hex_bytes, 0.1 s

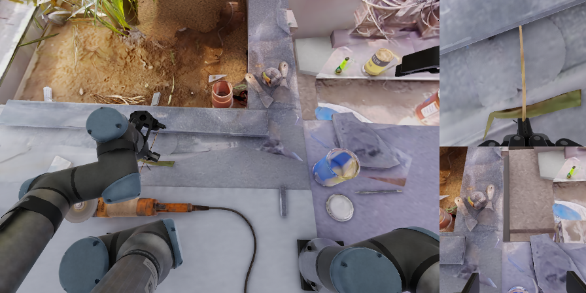R 376 335 285, 0 88 48, 100 2 -3, 88. L -260 699 246, -7 99 12, 93 11 -36, 2. Camera 767, -1 93 37, 100 1 0

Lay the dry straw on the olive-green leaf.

800800800800800800000800802831800800800FA2
